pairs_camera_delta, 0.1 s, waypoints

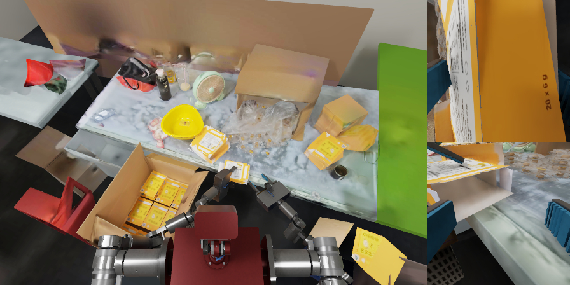R 229 197 1356, -53 -54 65, 84 -47 29, 74. L 105 174 1391, 55 -32 77, -13 88 46, 74. Camera 1264, -3 -56 -83

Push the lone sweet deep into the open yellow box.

R: position x=+19 y=-11 z=+4 rotation rx=-0.6 ry=-0.1 rz=+0.0 | L: position x=+0 y=+0 z=+0 rotation rx=+0.1 ry=+0.0 rz=+0.1
